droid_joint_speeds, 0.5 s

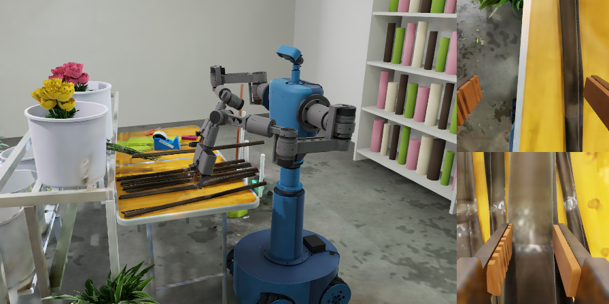R joints -5 58 -117 -126 -86 -87, 413 -210 146, 51 2 -86, -9 -99 -8, 26. L joints -4 87 -57 -82 80 -57, 528 157 129, 28 -6 -96, 2 -100 7, 68. Camera 949 1675 838, -32 -88 -34, -94 35 0

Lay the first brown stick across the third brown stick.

[0.00, 0.00, 0.00, 0.00, 0.00, 0.00, 0.72, 0.21, 0.37, 0.29, 0.12, -0.16, -0.24, 0.00]
